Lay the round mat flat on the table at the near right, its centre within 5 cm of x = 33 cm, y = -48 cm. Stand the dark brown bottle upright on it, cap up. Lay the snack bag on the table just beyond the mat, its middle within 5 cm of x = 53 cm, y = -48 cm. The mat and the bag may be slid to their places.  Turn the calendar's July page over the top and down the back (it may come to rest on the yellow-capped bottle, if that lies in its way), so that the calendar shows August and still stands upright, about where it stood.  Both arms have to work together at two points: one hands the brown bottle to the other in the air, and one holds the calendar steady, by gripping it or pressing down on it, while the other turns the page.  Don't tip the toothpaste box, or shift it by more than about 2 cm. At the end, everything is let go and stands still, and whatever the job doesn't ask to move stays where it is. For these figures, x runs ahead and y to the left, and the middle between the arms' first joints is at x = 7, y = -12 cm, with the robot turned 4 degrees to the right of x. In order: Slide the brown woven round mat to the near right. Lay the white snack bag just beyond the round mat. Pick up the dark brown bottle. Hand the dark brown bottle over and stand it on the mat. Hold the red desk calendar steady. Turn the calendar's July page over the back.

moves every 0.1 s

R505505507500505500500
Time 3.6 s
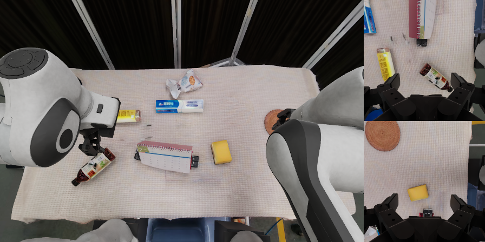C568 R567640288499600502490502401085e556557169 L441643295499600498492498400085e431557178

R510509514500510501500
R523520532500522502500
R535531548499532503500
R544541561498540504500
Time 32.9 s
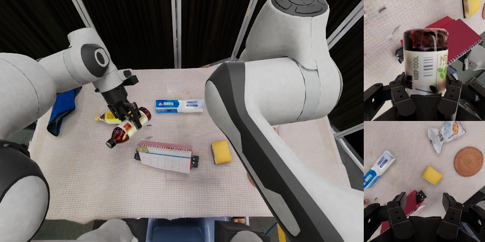C568 R536628309500600500572500431060e556550192 L458670313534573441579444477059e435557250

R479461492500477500500 L582497507457469501490
R486472496500483500500 L583499497457469502490
R493485501499490500500 L584498490457469503490
R498492504499495500500 L585497487458470503490
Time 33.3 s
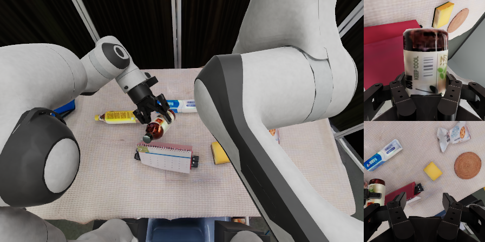C568 R532620306500600500582500443060e557550189 L481668312554549431579441520059e437564263

R500497506 L585494486457477508490
R501498507 L585492485456484511490
R501498507 L583490486456490513490
R501498507 L583489490457494513490
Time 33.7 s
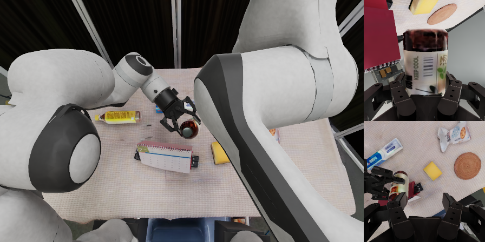C568 R531620306500600500583500445060e557550189 L512664307567521429573465558059e443570269

R501498507 L572491495461496512490
R501498507 L561493498465497511490
R501499506 L542497501473497509490
R502500505 L528498503478498507490
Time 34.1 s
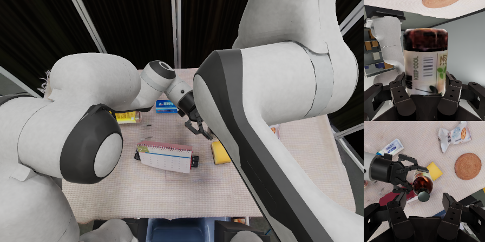C568 R531619307500600500584500445060e557550190 L531661304568506427573490567059e448576274

R502500503 L513500505485499505490
R503500502 L504500505490499504490
R503500501 L500502505493499503490
R503500501 L499502503494500502490
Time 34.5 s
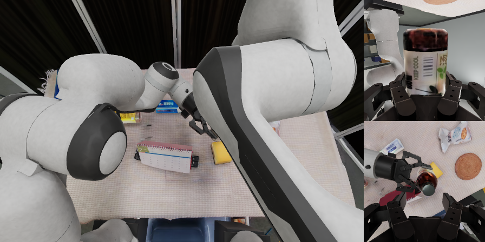C568 R531619308500600500584500445060e557550191 L534660305569503427573495568059e449577275

R503500500 L498502503494500502490
R503500500 L498502502494500502490
R502500500 L498502502494500502490
L498503502495500502490
L498503502495500502490
L498503502495500502490
L498503502495500502490
L498503502495500502490
L498502502495500501490
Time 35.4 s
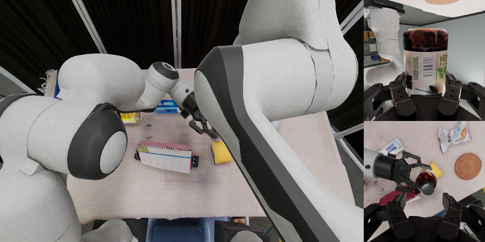C568 R531619308500600500583500445060e557550191 L534661305569502427573498568059e449578276

L498502502496500500490
L499501501
hold
hold
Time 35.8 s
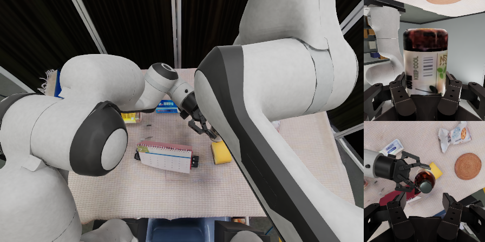C568 R531619308500600500583500445060e557550191 L533661306569500427573500569059e449579277

L500498500
L500498500
hold
hold
hold
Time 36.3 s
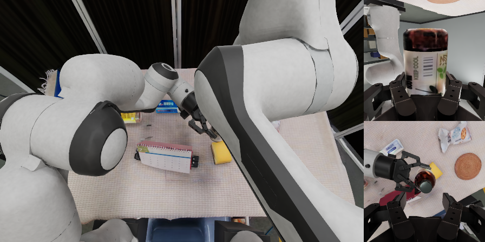C568 R531619308500600500583500445060e557550191 L533661306569500427573500569059e449579277

R501510501503500500500
R501521502505500500500
R501533502505500500500
R500543501504500500500
